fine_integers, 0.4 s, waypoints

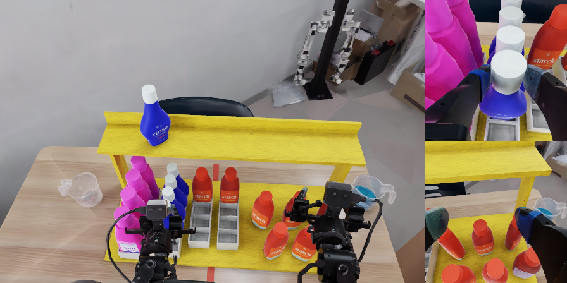R 319 -247 318, 95 -11 -30, -12 -99 1, 67. L 335 123 190, 94 5 -34, 5 -100 0, 32. Camera -79 -25 940, 65 4 -76, 5 -100 0
31856,-24720,31765,24660,-1384,18182,6691,33502,12294,19026,-25414,-616,-17898,3161

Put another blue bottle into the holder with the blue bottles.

31861,-24712,31783,24669,-1339,18112,6748,33401,12179,18597,-25663,-592,-17643,0
